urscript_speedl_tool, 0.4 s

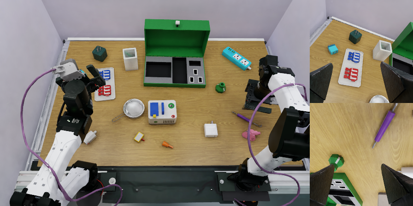R 403 843 496, 18 97 15, -27 19 -94, 81. L -255 679 509, -23 8 97, 93 -26 25, 83. Camera 947, 0 87 49, 100 0 0

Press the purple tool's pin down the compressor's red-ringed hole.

speedl(in_tool([0.068, 0.032, 0.043, -0.26, -0.08, 0.48]), a=5) # right
rq_move(1) # right
speedl(in_tool([0.000, 0.000, 0.000, 0.00, 0.00, 0.00]), a=5) # left
rq_move(0) # left
